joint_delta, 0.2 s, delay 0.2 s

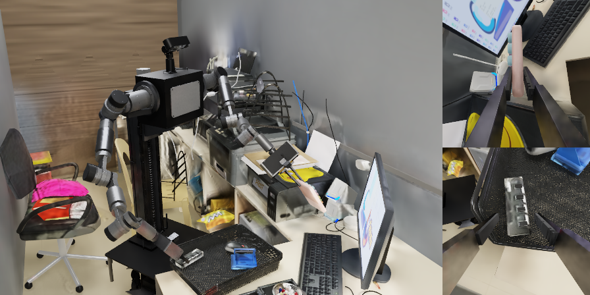R joints 137 -49 -94 -26 66 95 -112, 446 -495 57, 17 61 -77, 97 -25 1, 55. L joints -132 -121 136 -41 32 66 -21, 676 43 216, 75 6 -65, -41 -74 -54, 15. Camera 1286 -1482 964, -52 78 -34, 83 56 0

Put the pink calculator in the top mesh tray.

R503535513429507556554501 L500500500500500500500485
